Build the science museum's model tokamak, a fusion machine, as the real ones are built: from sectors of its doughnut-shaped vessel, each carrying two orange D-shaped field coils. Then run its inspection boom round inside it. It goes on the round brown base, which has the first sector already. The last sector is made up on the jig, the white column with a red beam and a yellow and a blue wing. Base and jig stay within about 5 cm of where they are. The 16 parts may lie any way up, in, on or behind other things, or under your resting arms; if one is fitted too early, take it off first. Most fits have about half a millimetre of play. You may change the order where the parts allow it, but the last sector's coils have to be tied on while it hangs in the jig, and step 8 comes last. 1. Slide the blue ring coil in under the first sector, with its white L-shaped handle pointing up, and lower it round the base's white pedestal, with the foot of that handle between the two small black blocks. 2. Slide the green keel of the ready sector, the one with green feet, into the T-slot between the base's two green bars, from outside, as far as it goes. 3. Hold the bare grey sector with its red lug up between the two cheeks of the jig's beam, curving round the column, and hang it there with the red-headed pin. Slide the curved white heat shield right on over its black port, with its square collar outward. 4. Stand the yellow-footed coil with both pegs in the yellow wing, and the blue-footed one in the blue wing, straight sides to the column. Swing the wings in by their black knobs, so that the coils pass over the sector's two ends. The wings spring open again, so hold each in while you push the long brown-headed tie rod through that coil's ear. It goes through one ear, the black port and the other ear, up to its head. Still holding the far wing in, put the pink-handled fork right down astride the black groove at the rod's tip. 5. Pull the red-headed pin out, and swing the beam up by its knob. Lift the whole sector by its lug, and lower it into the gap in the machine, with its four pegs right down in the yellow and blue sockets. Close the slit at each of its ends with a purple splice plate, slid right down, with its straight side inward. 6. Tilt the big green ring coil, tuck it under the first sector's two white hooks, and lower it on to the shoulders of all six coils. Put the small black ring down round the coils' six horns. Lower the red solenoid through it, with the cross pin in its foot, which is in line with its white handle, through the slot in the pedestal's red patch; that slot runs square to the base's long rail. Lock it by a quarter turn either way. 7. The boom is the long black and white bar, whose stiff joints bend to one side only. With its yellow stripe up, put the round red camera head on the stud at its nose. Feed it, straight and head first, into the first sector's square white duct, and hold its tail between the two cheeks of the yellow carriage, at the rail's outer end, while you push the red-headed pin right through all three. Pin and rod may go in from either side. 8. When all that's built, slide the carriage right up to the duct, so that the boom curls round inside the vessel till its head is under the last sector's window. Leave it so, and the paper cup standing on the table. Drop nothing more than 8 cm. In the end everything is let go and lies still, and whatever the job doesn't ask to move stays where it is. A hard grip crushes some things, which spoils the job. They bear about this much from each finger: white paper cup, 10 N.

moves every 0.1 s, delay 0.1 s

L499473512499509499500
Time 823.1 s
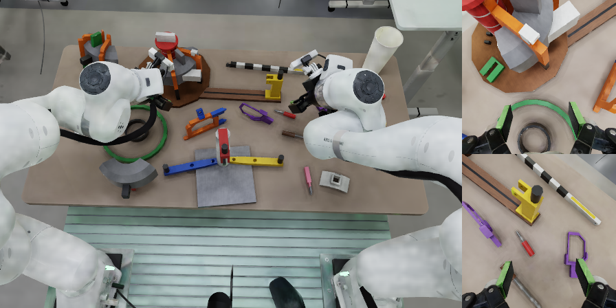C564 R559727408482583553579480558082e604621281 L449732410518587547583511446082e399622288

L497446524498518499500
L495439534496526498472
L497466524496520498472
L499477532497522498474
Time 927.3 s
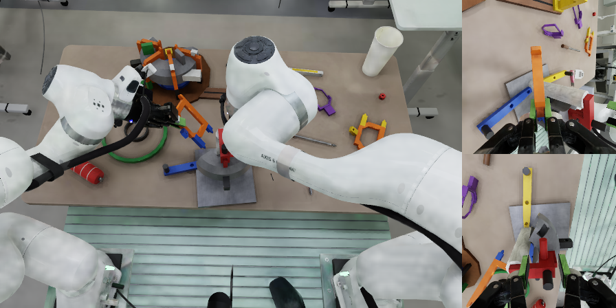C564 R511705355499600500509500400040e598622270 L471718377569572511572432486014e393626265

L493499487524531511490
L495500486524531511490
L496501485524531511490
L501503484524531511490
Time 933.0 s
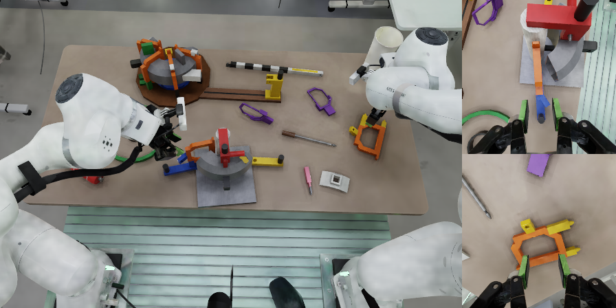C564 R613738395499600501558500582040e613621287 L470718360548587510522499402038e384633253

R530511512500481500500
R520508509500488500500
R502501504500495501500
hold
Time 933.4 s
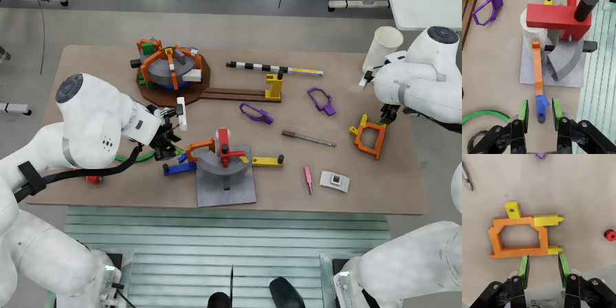C564 R622741398499600501537500593040e613622292 L470718360548587510522499402038e384633253

hold
hold
hold
hold
hold
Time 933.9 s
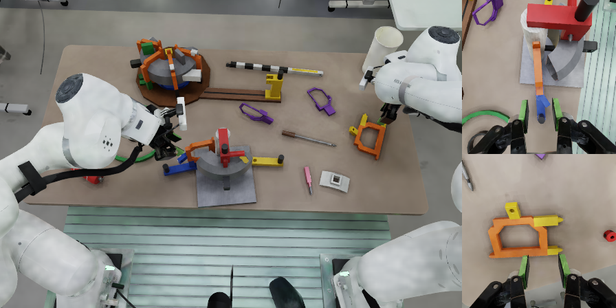C564 R622741398499600501537500593040e613622293 L470718361548587510522499402038e384633253

R499512501
R499522501
R499527503500499499500
R499515503
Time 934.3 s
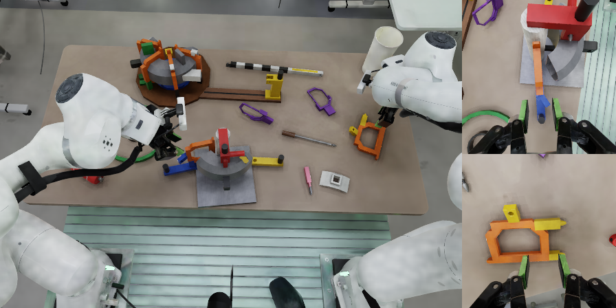C564 R621747398499600501537500593040e612622295 L470718361548587510522499402038e384633253

R499509502
R501509501
R501513501
R500512502
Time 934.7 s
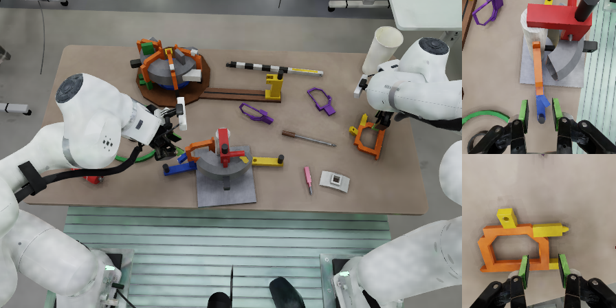C564 R621751399499600501536500593040e610622299 L470718361548587510522499402038e384633253

R500508501
R500505501
R500505501
R500507501
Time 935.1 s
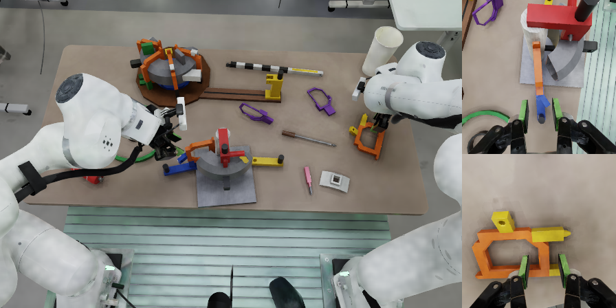C564 R621754399499600501536500593040e609623301 L470718361548587510522499402038e384633253

R500509501
R500506501
R500502501
hold
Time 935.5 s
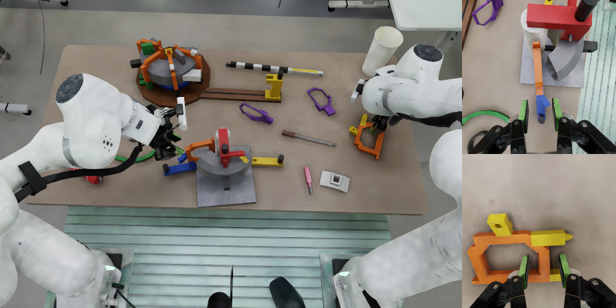C564 R621756399499600501536500593040e608623303 L470718361548587510522499402038e384633253

R501500500500500500460
R501500500500500500460
R500500500500500500462
R500500500500500500470
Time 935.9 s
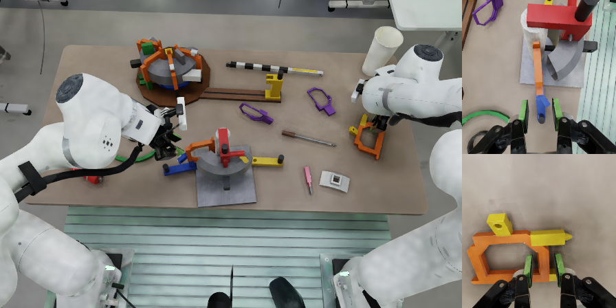C564 R621756399499600501536500593025e608623303 L470718361548587510522499402038e384633253

R500500500500500500479
R500500500500500500484
R500500500500500500484
R500500500500500500484
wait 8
R500492500 L515481512495492495500
R500484500 L531461524490484490500
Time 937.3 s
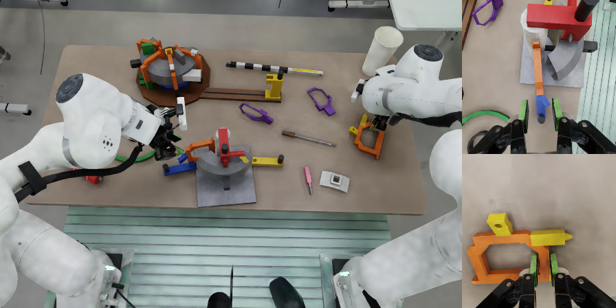C564 R621756399499600501536500593016e609623302 L471717361549587510525497403038e385632254

R497472499500501501490 L540450532489482488500
R494466498500503502490 L538454531489483489500
R472463497500510509490 L537455529489483489500
R454462496500517515490 L538454529489482489500
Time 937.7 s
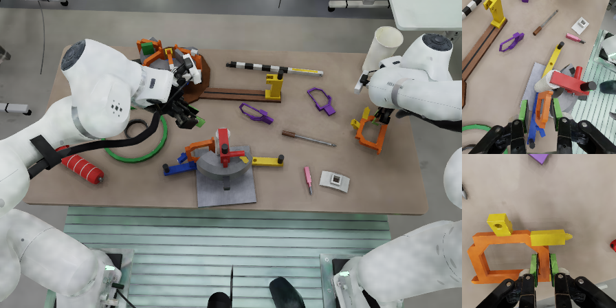C564 R618745399495600502541500591016e612622294 L486699373560579511546477414038e391627263

R440460496500519519490 L538454530489482490500
R441459496499519518490 L538454530490482489500
R440459496499519518490 L537454529490483489500
R440460496500520518490 L536456529490483489500
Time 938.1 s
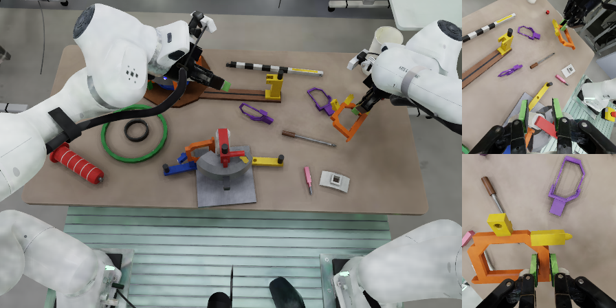C564 R595728398471595506562514577016e616622283 L502679385569571516561456434038e397624273

R440460496500520518490 L531462525491485491500
R441460496501520518490 L526468521493487493500
R441460496500519518490 L516480514495491496500
R441461496500520518490 L510486509497494497500
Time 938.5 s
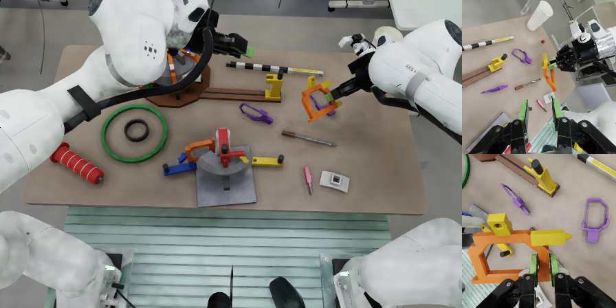C564 R570710397450585518576533556016e620623272 L514665395574564522565441453038e403623280

R441460496500520519490 L503494505498497499500
R441460497501520518490 L501498502
R449467497501517516490
R458472498500515513490
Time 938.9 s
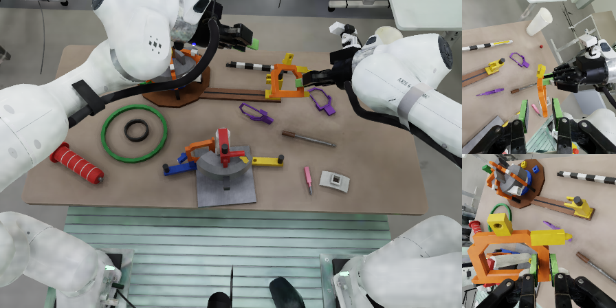C564 R546693395437570534577553534016e623626264 L515662397574563523566438457038e404623282

R473481499500510510490
R481486499500507506490
R492495499500503503490
R497499500
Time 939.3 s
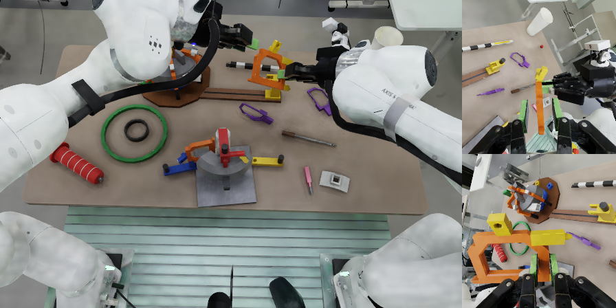C564 R536686395434562543574562524016e624626263 L515662397574563523566439457038e404623282

hold
hold
hold
hold
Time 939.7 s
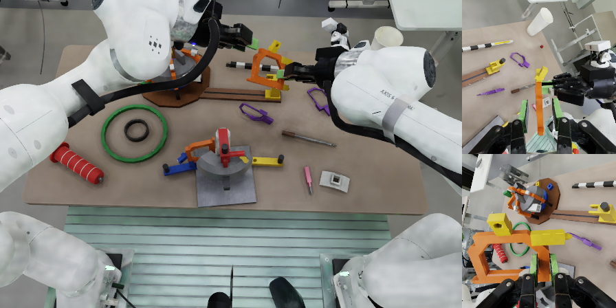C564 R536686395434562543574562524016e624626263 L515662397574563523566439457038e404623282

hold
hold
L509508503501501499500
L515513506
